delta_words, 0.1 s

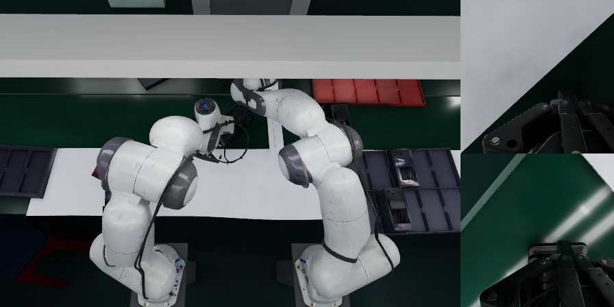R 95 1152 663, -7 99 -7, 69 0 -72, 0. L -59 1161 506, 7 100 6, -69 1 72, 1. Camera 1184, 0 93 36, 100 0 0

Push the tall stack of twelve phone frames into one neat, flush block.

R right 3 down 7 away 12 tipaway 0 close 1 L left 2 up 3 near 3 tipaway 1 close 1
